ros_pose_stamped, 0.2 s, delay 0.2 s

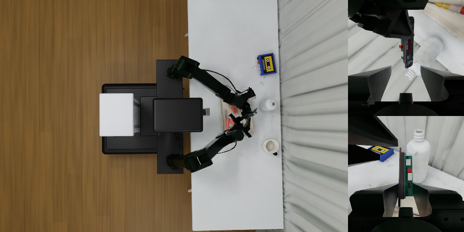R 430 -1 138, 66 62 -42, 67 -74 -4, 22. L 429 45 190, 77 -28 -57, -20 75 -64, 52. Camera -3 -40 2009, 1 2 -100, 100 1 1
right_pose: {position: {x: 0.4305, y: -0.0008, z: 0.1383}, orientation: {x: -0.789, y: -0.293, z: -0.497, w: 0.211}}
right_gripper: {position: 0.0217}
left_pose: {position: {x: 0.4287, y: 0.0454, z: 0.1900}, orientation: {x: -0.234, y: 0.854, z: -0.268, w: 0.380}}
left_gripper: {position: 0.0518}

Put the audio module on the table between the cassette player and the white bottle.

right_pose: {position: {x: 0.4317, y: 0.0002, z: 0.1406}, orientation: {x: -0.785, y: -0.293, z: -0.502, w: 0.213}}
right_gripper: {position: 0.0071}
left_pose: {position: {x: 0.4287, y: 0.0443, z: 0.1869}, orientation: {x: -0.234, y: 0.856, z: -0.264, w: 0.378}}
left_gripper: {position: 0.0508}
